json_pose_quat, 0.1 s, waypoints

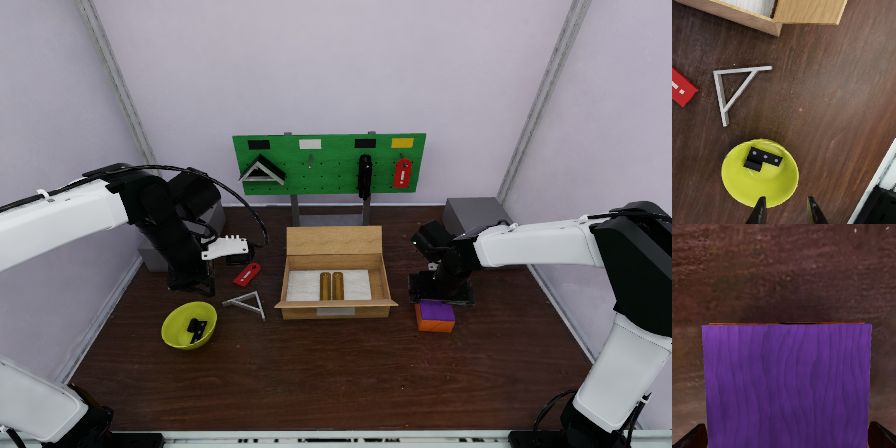R 307 -237 44, 30 -3 -95, -8 -100 0, 94. L 228 243 188, 8 -16 -98, -95 -32 -2, 24. Camera -162 2 664, 77 0 -63, 0 -100 0
{"right": {"position": [0.307, -0.237, 0.044], "rotation": [0.008, 0.988, -0.038, 0.150], "gripper": 0.094}, "left": {"position": [0.228, 0.243, 0.188], "rotation": [0.045, 0.810, -0.580, 0.080], "gripper": 0.024}}

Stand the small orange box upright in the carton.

{"right": {"position": [0.306, -0.237, 0.044], "rotation": [0.008, 0.988, -0.038, 0.148], "gripper": 0.052}, "left": {"rotation": [0.041, 0.811, -0.578, 0.082]}}
